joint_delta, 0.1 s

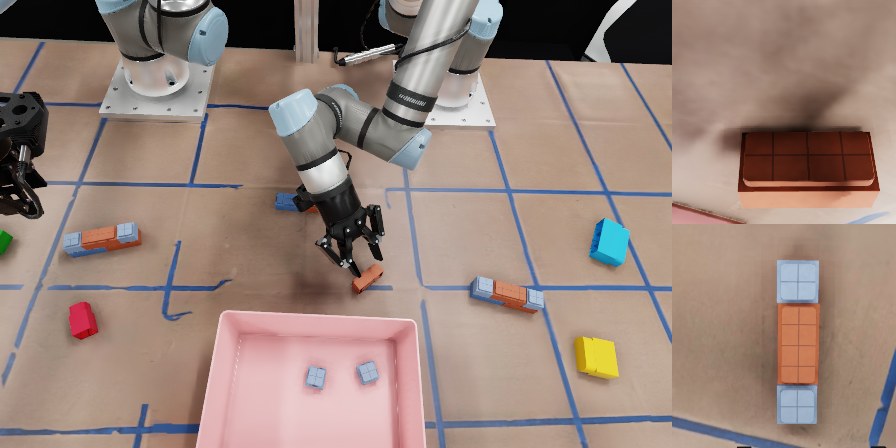R joints 68 -91 116 -115 -90 234, 468 -420 181, 0 0 -100, 97 24 0, 50. L joints -120 -121 -118 -10 131 120, 529 124 64, 56 44 -70, -62 79 0, 50. Camera 812 19 714, -49 6 -87, 2 100 6

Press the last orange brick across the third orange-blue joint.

L500499501500501500500
